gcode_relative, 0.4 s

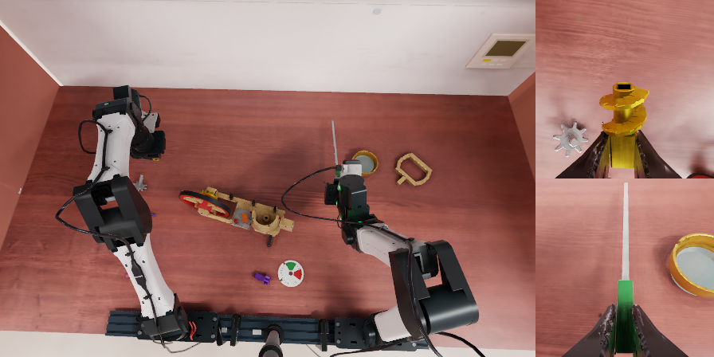R 407 -171 68, 80 3 -60, 2 -100 -3, 12. L 452 365 95, 8 -1 -100, 10 -100 1, 16. Camera 47 17 934, 38 2 -93, 4 -100 -1

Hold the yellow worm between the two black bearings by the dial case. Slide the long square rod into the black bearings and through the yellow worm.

T1 G91 G1 X-27.3 Y-11.0 Z5.6 A1.5 B1.5 C10.3 S0.0
T2 G91 G1 X-24.7 Y-44.5 Z21.5 A-0.9 B1.3 C-10.8 S0.0
